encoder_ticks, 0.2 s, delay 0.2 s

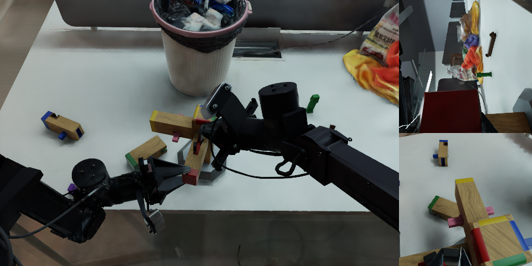R joints 30 93 71 -11 -27 -19, 373 10 205, 39 77 -50, 89 -45 1, 12. L joints -20 106 26 80 53 93, 306 53 134, 31 -95 0, 0 0 -100, 44. Camera -2 12 716, 58 2 -81, 6 -100 2
2391,3103,2857,1928,1742,1834,12,1818,3257,2348,2955,2651,3103,44

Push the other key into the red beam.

2386,3112,2853,1933,1728,1813,0,1818,3257,2348,2955,2651,3103,30
